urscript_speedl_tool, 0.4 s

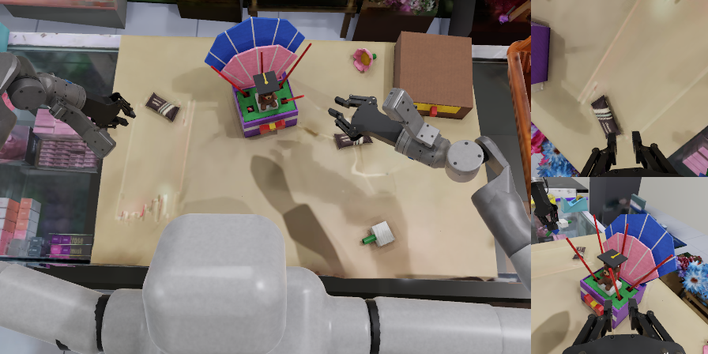R 134 819 407, -81 22 54, 52 -16 84, 19. L -317 937 441, 46 88 14, -72 46 -52, 20. Camera 1040, -1 95 31, 100 1 0

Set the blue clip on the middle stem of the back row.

speedl(in_tool([0.000, 0.000, 0.000, 0.00, 0.00, 0.00]), a=5) # right
rq_move(186) # right
speedl(in_tool([-0.148, 0.172, -0.072, -0.83, -0.40, 0.57]), a=5) # left
rq_move(186) # left
